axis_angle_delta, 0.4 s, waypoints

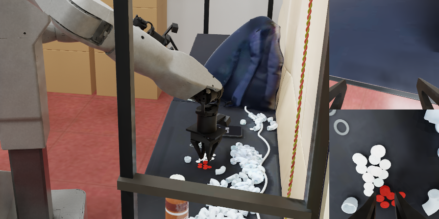R 605 -421 25, 1 1 -100, 73 -68 0, 23. L 593 280 118, 78 6 -62, -3 -99 -14, 89. Base. Camera 364 -1785 781, 8 91 -40, 100 -9 0

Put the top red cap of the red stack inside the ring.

right position: -0.2 0.0 -0.6; rotation: 0.21 0.96 0.20 0.2; gripper: 2.2
left position: 0.0 0.0 0.0; gripper: 8.9
